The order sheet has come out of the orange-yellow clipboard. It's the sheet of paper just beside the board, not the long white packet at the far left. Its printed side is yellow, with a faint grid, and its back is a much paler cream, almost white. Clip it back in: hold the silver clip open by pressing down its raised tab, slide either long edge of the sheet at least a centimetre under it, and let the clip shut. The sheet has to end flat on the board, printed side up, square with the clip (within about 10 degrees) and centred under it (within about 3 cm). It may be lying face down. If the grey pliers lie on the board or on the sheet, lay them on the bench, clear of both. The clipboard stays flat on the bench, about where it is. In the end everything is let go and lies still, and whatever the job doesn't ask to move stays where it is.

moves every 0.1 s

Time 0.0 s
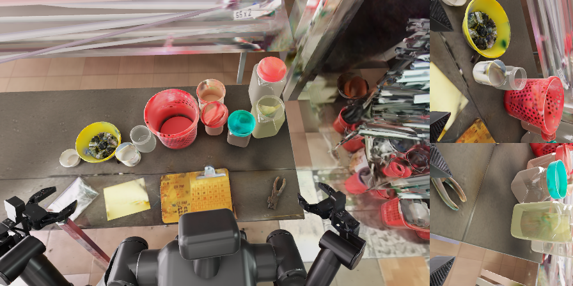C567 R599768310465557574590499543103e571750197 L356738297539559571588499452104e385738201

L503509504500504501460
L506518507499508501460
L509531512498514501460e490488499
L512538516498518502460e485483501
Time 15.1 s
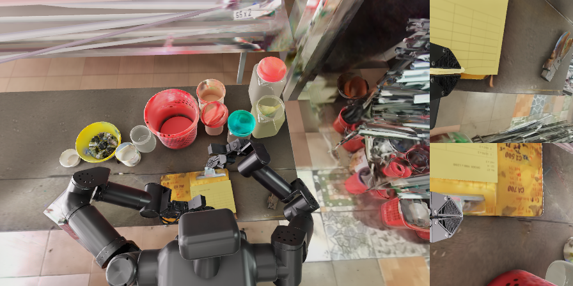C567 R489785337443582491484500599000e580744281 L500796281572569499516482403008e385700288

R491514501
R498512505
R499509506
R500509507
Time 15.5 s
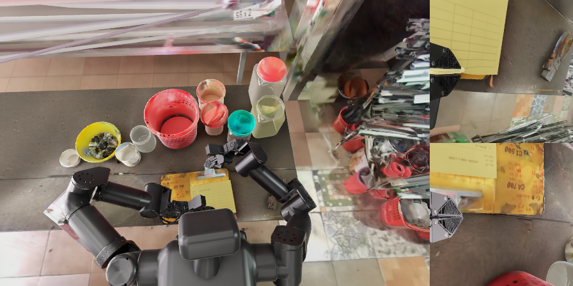C567 R487788339443582491483500599000e578745281 L500796281572569499516482403008e385700288

R500510507
R501508505 L499500506
R501505502 L498500513
R501504501 L497500519
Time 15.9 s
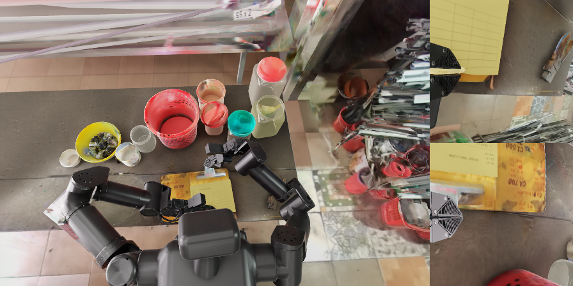C567 R487790340443581491483500599000e577745281 L499797283572569498515482403008e385699288

R501504501 L497499521
R502503501 L498499520
R502503501 L498499520
R501503501 L498499517
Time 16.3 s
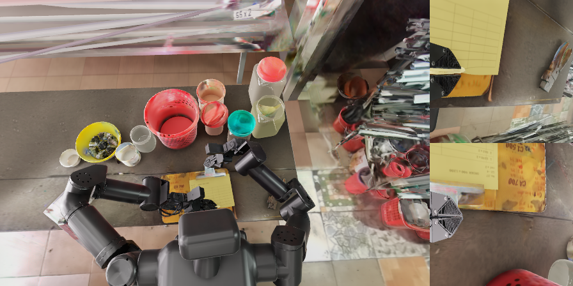C567 R487790340443582491483499599000e577745281 L498797289572569499516482403008e385698288

R501503501 L498499515
R502502500 L499499509
R502502500 L500499505
R501502500 L500499503
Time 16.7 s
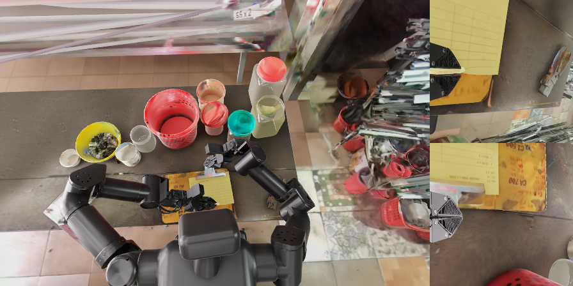C567 R487790340443582491484499599000e577745281 L498797292572569499516482403008e385697288

R501502500 L500499502
R502502500
R502501500
R501501500
R501502500
R502502500
R502501500
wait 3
R502497497 L500500500500500500519
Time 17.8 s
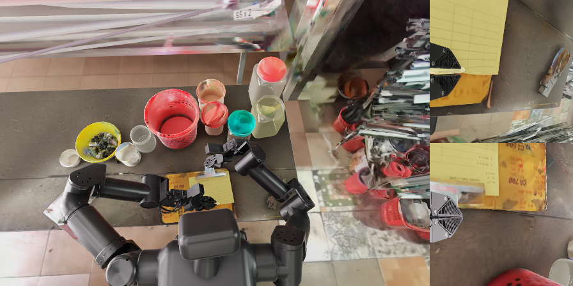C567 R487790340443582491484499599000e577745281 L498796293572569499516482403009e385697288

R502493494 L500499500500500500519
R505488492 L500499500500500500516
R507485492 L500500500500500500506
R519480496 L500493499
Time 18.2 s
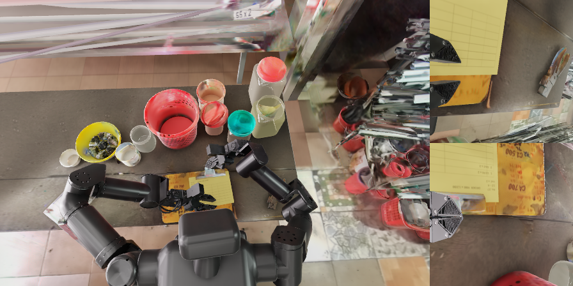C567 R490786337444582491484500599000e580744280 L498796292572569499516482403025e384697287

R528473498 L500485499
R529474500 L496475502
R525477499 L490470503
R517483498 L484467504
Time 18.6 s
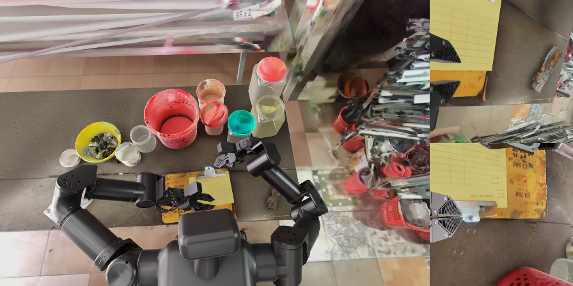C567 R500778337444582491485500599000e587741278 L496788292572570498516482403026e381692285

R512486500 L481466503
R505491499e509491502 L482471504
R501494499e507492503 L485475505
R500496500 L489483503
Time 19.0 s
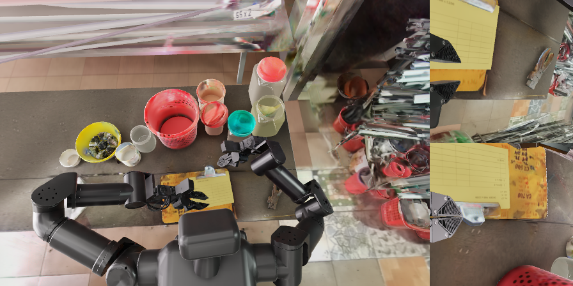C567 R503776337444582491485500599000e591738278 L489777292572570498515482403026e373685274

R498496500 L493487503
R498496500 L496494501
R498496500 L499498501
R498497499
